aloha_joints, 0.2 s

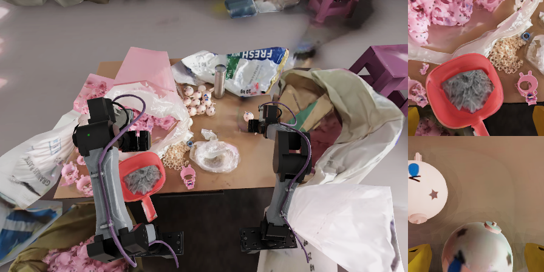R joints -7 119 72 -3 -2 -1, 510 -275 28, 64 -5 -77, -9 -100 -1, 73. L joints 12 77 99 -84 7 11, 272 256 313, 48 -2 -88, -1 -100 2, 93. Camera -119 24 936, 54 -2 -84, -5 -100 -1
[0.215, 1.339, 1.723, -1.471, 0.118, 0.193, 1.00, -0.121, 2.085, 1.261, -0.051, -0.027, -0.024, 0.79]

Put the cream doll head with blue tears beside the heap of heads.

[0.215, 1.339, 1.723, -1.471, 0.118, 0.193, 1.00, -0.119, 2.103, 1.264, -0.025, -0.024, -0.020, 0.79]
